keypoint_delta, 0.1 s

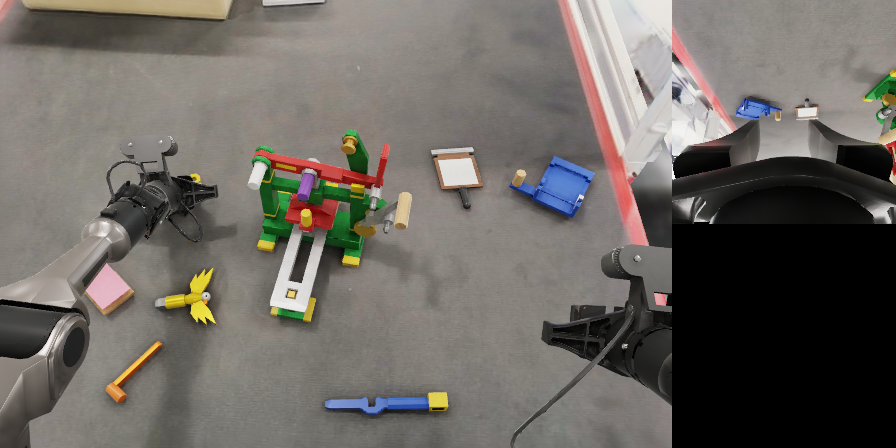R 291 564 255, 2 80 61, -100 -1 4, 41. L -277 757 581, -6 71 70, -100 1 -10, 32. Camera 795, 0 83 56, 100 0 0

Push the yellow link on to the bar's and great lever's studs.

R500500500 L498497501495499501504500501
